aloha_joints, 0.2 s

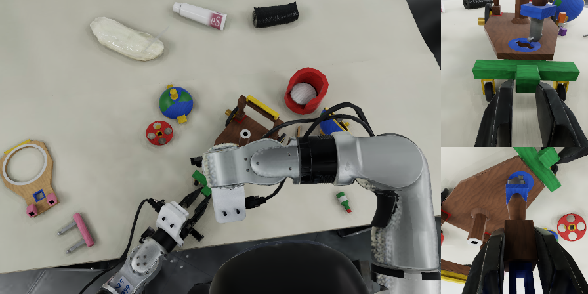R joints -113 -29 85 -4 -9 -4 79, 284 22 134, 34 -1 -94, -1 100 -1, 22. L joints -13 55 -48 -3 -38 -29 -1, 252 64 35, 70 -70 -11, -71 -71 2, 18. Camera 94 49 686, 37 -5 -93, -13 -99 0
[-0.223, 0.959, -0.835, -0.049, -0.661, -0.512, -0.021, 0.22, -1.967, -0.505, 1.488, -0.071, -0.149, -0.075, 1.375, 0.27]

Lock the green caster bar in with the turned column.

[-0.223, 0.959, -0.835, -0.049, -0.661, -0.512, -0.021, 0.00, -1.988, -0.508, 1.503, -0.069, -0.131, -0.073, 1.356, 0.00]
